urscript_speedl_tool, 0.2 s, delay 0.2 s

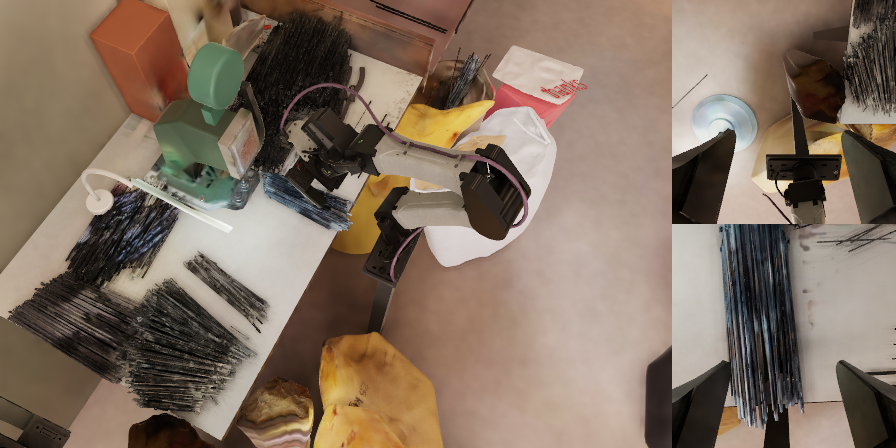R -37 1053 605, -50 82 28, 49 1 87, 87. L -406 800 23, -42 88 21, 45 0 89, 87. Camera 1121, 0 90 43, 100 0 0

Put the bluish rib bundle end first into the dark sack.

speedl(in_tool([-0.007, -0.024, 0.004, 0.07, -0.03, -0.10]), a=5) # right
rq_move(0) # right
speedl(in_tool([0.000, 0.000, 0.000, 0.00, 0.00, 0.00]), a=5) # left
rq_move(0) # left
